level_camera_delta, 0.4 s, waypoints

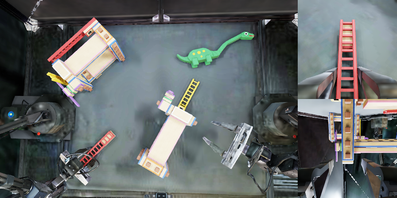R 167 687 -38, -87 7 49, -49 -1 -87, 53. L -279 844 -135, 54 65 54, 70 1 -71, 31. Camera 862, -6 99 10, 100 6 0

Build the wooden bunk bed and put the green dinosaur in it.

R500500500500500500501 L513442500507504503469
